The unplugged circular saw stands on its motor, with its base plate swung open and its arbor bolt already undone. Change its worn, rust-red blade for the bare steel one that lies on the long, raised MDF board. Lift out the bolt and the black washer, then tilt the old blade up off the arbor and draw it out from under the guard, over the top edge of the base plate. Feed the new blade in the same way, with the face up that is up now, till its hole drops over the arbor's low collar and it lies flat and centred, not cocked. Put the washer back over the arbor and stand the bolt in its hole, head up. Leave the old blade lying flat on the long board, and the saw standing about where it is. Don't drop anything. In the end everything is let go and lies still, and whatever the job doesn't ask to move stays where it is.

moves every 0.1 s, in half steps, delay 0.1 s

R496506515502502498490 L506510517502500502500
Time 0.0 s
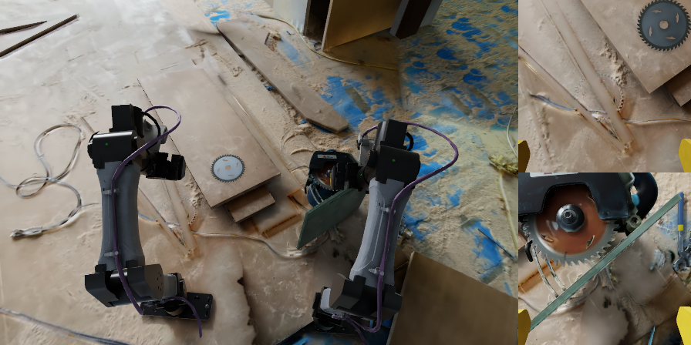C556 R564667357504591542599501490093 L436666368503590544600501491093

R491514527506504497490 L513520535504498503500
R487520542508506497478 L522534558507498505493
R484520550511508494483 L526540573509496507493
R487514556517512494491 L525542585511492509500
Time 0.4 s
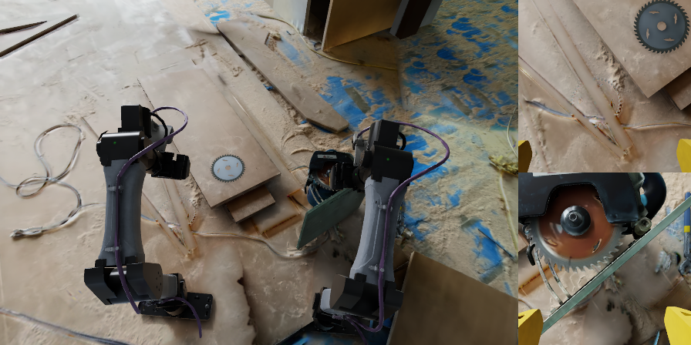C556 R562670359503591541600501491077 L439669370504590544599502489090

R496506543515512494500 L513524565513490506500
R496504543516512496483 L517522564515490506495
R492502545520512495483 L523524566517490506495
R484510550520512495491 L534536574517492506500
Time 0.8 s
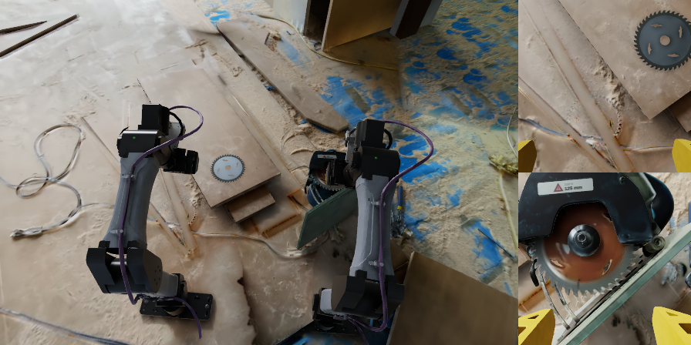C556 R559674365506589545599500488056 L443676381500588547599505489083

R484508546520512495489 L542544577517490506495
R488498544520514495489 L542542575519488506495
R491494540520514495494 L546536573523488505500
R498492529516512496500 L528520557521488503500
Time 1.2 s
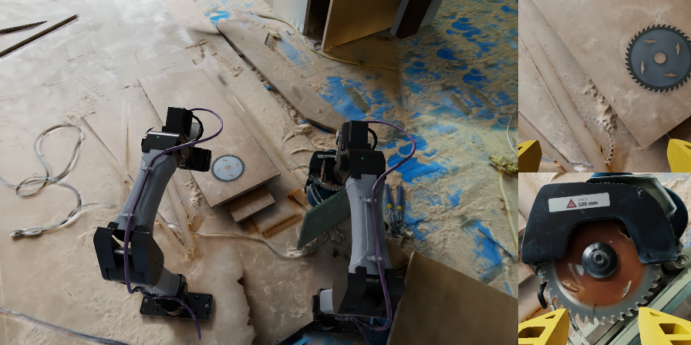C556 R555678371508587549599499486042 L451685389498587550599509489078

R503492520514510496500 L531520552520488501495
R508490513510508497500 L539524551522488501495
R506490511510506497500 L555538553522490501500
R505488509508504497500 L540530543516490500500
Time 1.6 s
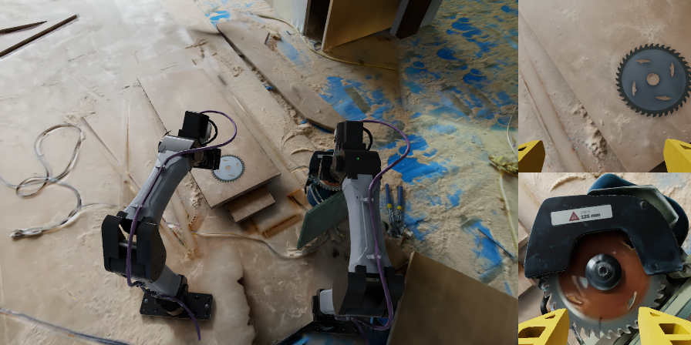C556 R555678373509586551599499483042 L458691395496583556599511491073

R503488508508504497500 L542526541518488500494
R503490506506502499500 L546524540524488499494
R502492502 L563536536524490499500
R502494500 L565542532524490497495
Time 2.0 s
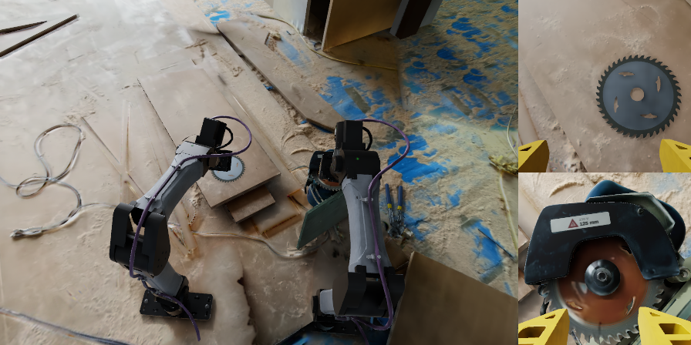C556 R555677374511585552598499482042 L465696399495580560599511493068

R502494498 L557534531524488495495
R502496498 L546522528526486495500
R501496496 L538512527524488495500
R501496496 L531508524520488495500
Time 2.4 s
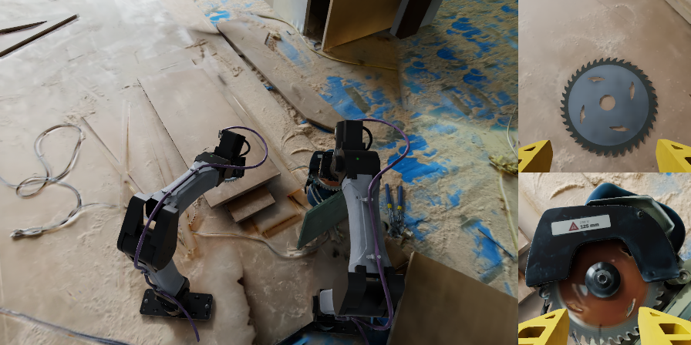C556 R555677374511584553598499482042 L476705401495576565599511494063

R500496498 L519502520516490496500
L514504516514490496500
L514506512512492496500
L515508510510492499500
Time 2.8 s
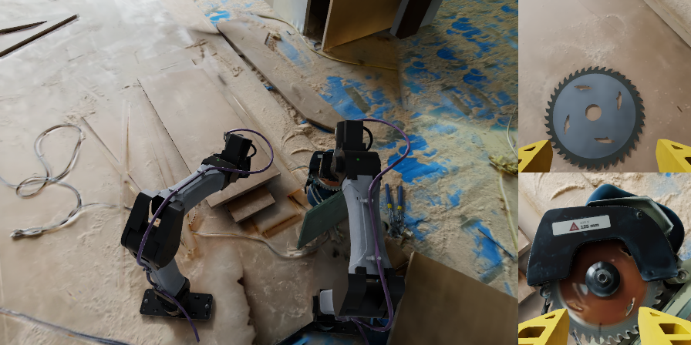C556 R555677374511584554598499482042 L480707402495572569599510496063

L517510508510492499500
L515510508510492499500
L513510508510492499500
L509508509508494499500
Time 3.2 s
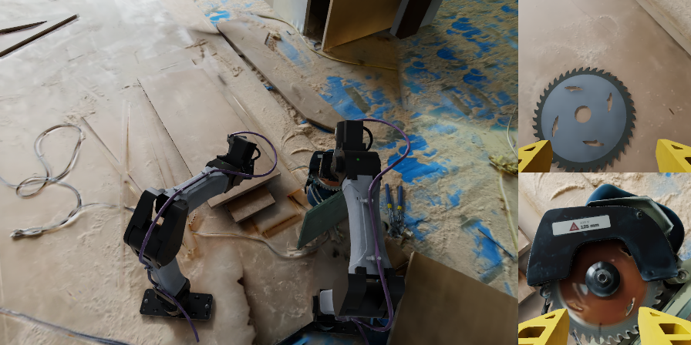C556 R555677374511584554598499482042 L482709402495571570600509497063

L505504509508494499500
L503500508506494499500
L501500508506494499500
L501500506506494501500
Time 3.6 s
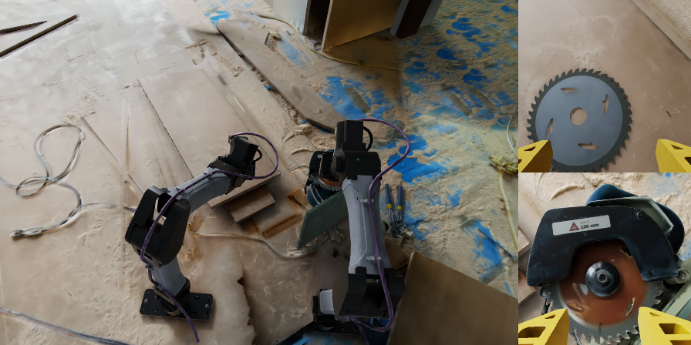C556 R555677374511584554598499482042 L483709403496570571600509498063

L501500506504494501500
L501502504504496501500
hold
hold
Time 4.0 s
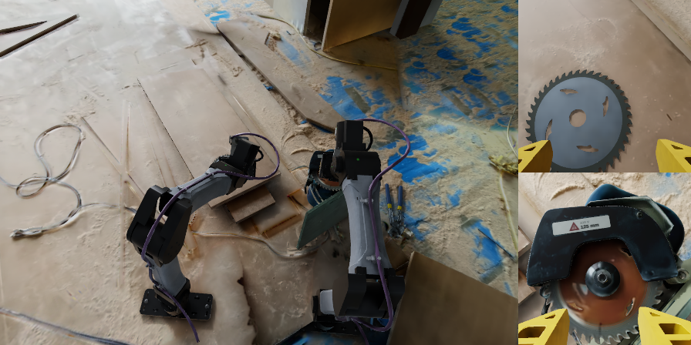C556 R555677374511584554598499482042 L484709403494569572600509499063

hold
hold
hold
hold
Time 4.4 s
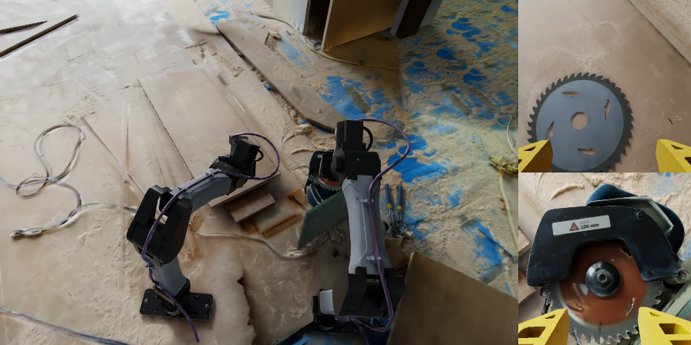C556 R555677374511584554598499482042 L483709404493568573600509500063

R502506502 L503510506
R505510505500502500500 L504520514
R506520513 L507540525
R505530520 L509550537
R505540526 L507548539
R506544529 L507540537
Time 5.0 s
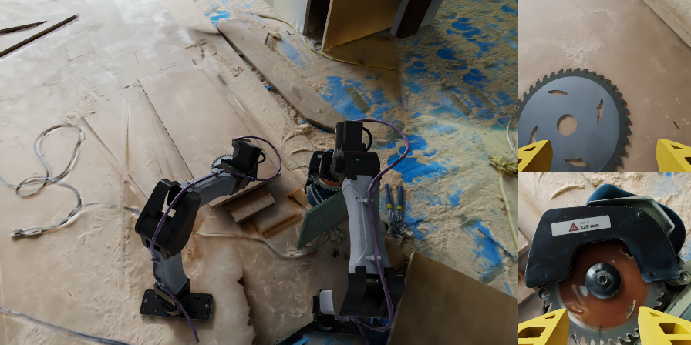C556 R555678375511584554598499482042 L485717406493569572599511500063

R508544529 L506522531505502495500
R508542529 L501514526505502495500
R507544525 L496514519503502496500
R507542523 L492518513
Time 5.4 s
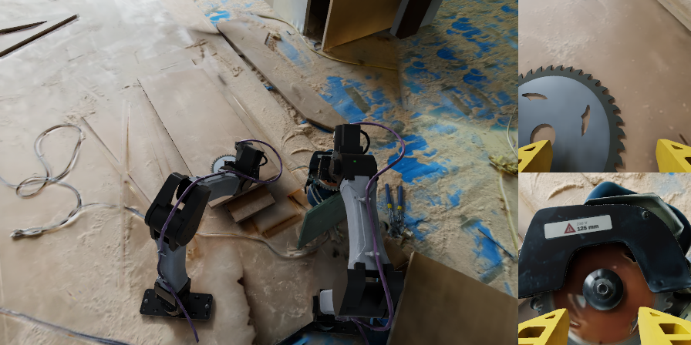C556 R555682376511583554598499482042 L486723409493569573600510500063

R507542519 L475518509
R507542519 L459514507
R504538518 L442510506
R504534518 L432510501496504501500
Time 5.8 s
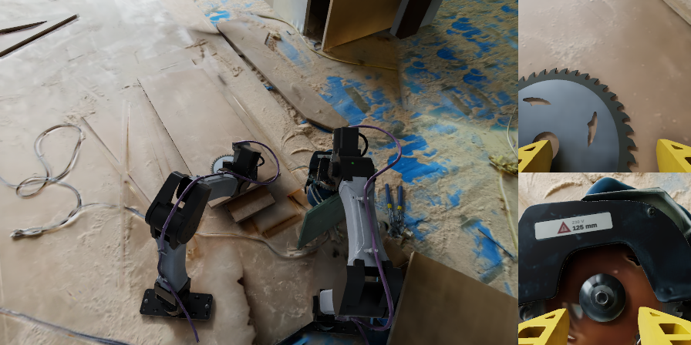C556 R555686377511583554598499481042 L484724411493566575600508502063

R504526516 L425508494492506503500
R504524514 L420508488491506505500
R506522511 L418508487489506508500
R505524509 L420508486489506508500
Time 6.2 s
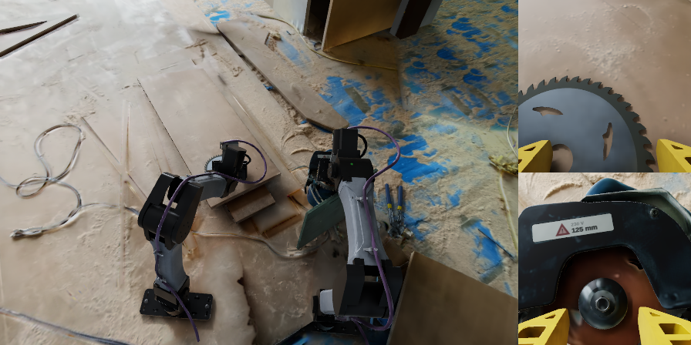C556 R556687378511583555598499481042 L475725413494565576600505503063

R503524510 L422508486489508508500
R503524510 L427508483489508508500
R503520508 L443508483489508508500
R503512506 L451508482491508505500
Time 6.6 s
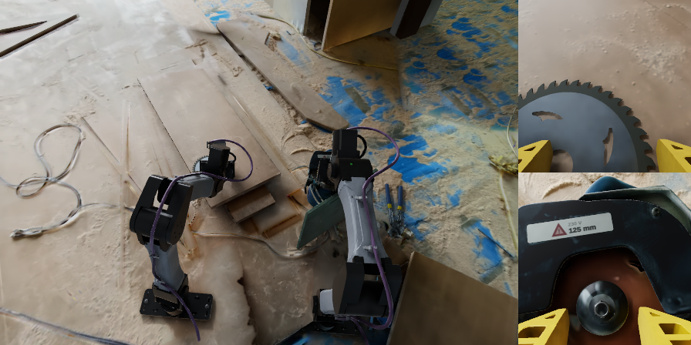C556 R556688379511583554598499481042 L464724413493565576600506504063

R502506502 L457508483491508505500
R500506498 L455508482489508506500
R500506498 L457508481489506506500
R499506496 L463508481489506506500
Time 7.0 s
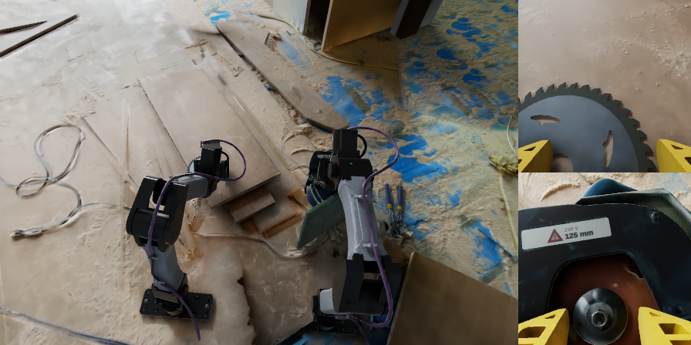C556 R556689380512583555598499481042 L460724413494565576600506503063

R499506496 L465508480489506506500
R499506496 L465508480489506506500
R499506496 L463508479489506506500
R499506496 L465508478489506506500
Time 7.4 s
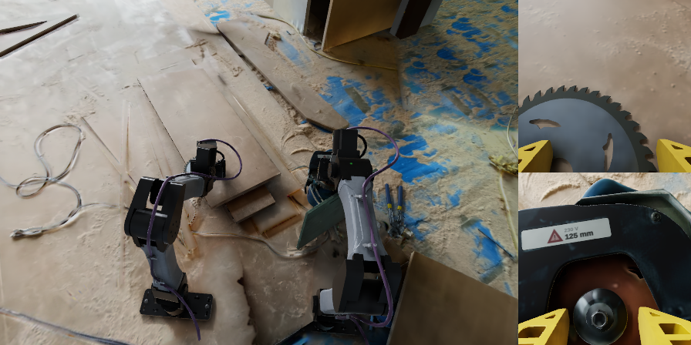C556 R556689380512583555598499481042 L457724414495565576600506502063

R499506496 L471508480489504506500
R499506496 L479508479491504505500
R499506496 L483508478491504505500
R499506496 L481508478491504505500
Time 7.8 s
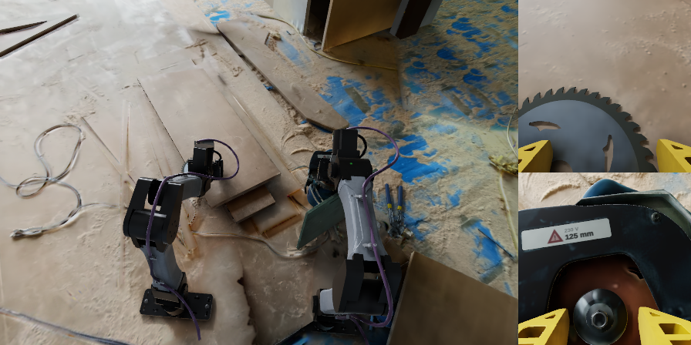C556 R556689380512583555598499481042 L456724414494565576600506502063

R499506496 L481508478489504506500
R499504496 L485508482488504504500
R499504496 L492508485490504503500
R499504496 L498508488492504501500
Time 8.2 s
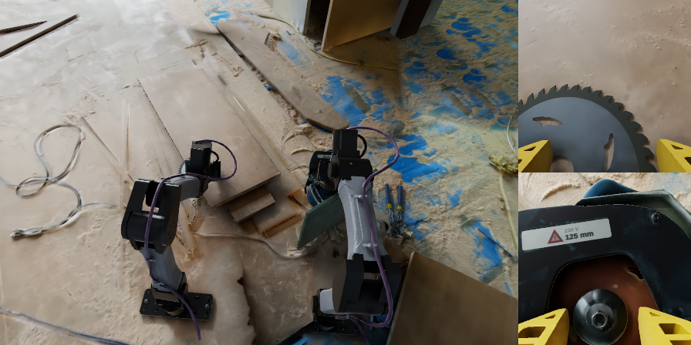C556 R556689380512583555598499481042 L453724412494566575600508502063

R499504496 L503510490494502501500
R499504496 L503508494
R499504496 L503508496
R499504496 L503506496
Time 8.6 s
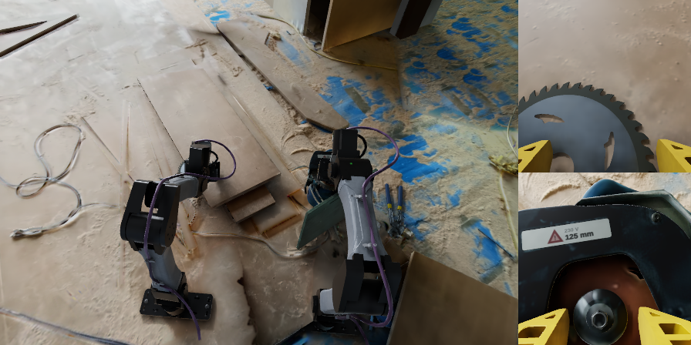C556 R556689380512583555598499481042 L453724412494567574600508501063

R499504496 L503506496
R499504496 L501506496
R499504496 L501506496
R499504496 L501506496
R499504496 L501506496
R499504496 L501506496
R500504498 L501506496
R500504498 L501506496
L501506496
L501506496
R500502500500500500495 L501506496
R500502498500500500495 L499506496
R500502498500500500492 L499506496
R500502498500500500492 L499506496
R500502498500502500492 L499506496
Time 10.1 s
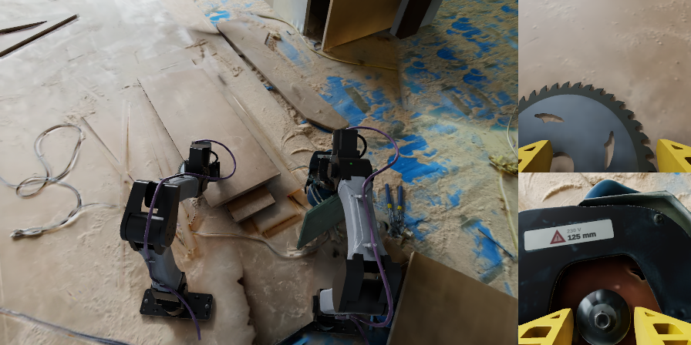C556 R556689380511583555598499482036 L453724412494567574600508501063

R502502498500502500495 L499506496
R502502498500502500495 L499506496
R500496498500502500506 L506504497
R500490498 L510500497
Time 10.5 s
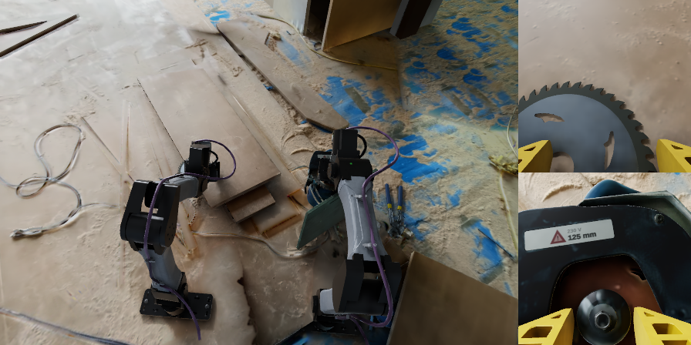C556 R556689380511583555598499482035 L453724412494567574600508501063

R498476500 L518496498
R498462500 L528492498
R497440496 L538480499
R497418492 L547468502
